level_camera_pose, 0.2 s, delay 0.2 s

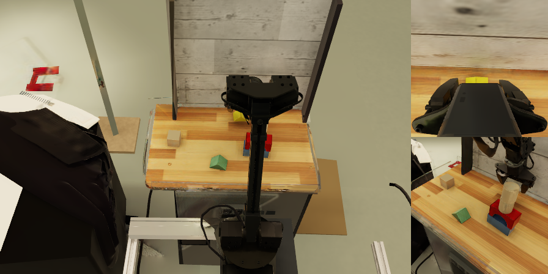R 92 764 673, 0 90 44, 100 0 0, 55. Camera 809, 0 80 60, 100 0 0
R523691418500590544600500500055

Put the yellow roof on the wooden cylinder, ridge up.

R522695418500590544600500501056
